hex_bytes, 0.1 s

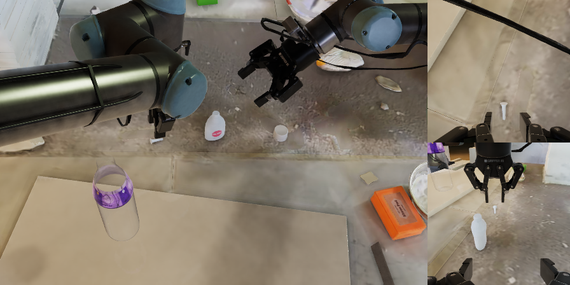R 95 688 706, -77 58 -28, -35 0 94, 88. L -98 705 612, -9 100 -3, -37 0 93, 39. Camera 748, 2 78 63, 100 -3 0

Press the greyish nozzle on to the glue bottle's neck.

82C78786781A8007F00007FF8018688008057E9C23
